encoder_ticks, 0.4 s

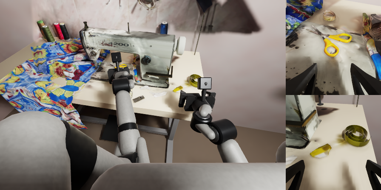R joints 30 24 -9 -149 13 36 19, 493 -157 62, 96 0 -27, 0 -100 0, 89. L joints 7 -22 2 -109 -24 39 -2, 670 181 42, 91 16 -39, 18 -98 1, 49. Torso joints 526. Base. Camera 62 57 494, 70 0 -72, 0 -100 0
2390,2325,1941,350,2193,2459,2269,89,2129,1799,2073,804,1779,2493,2028,49,526,0,0,2048

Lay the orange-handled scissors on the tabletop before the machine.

2390,2325,1941,350,2193,2459,2269,89,2098,1816,2131,885,1781,2434,1992,49,526,0,0,2048
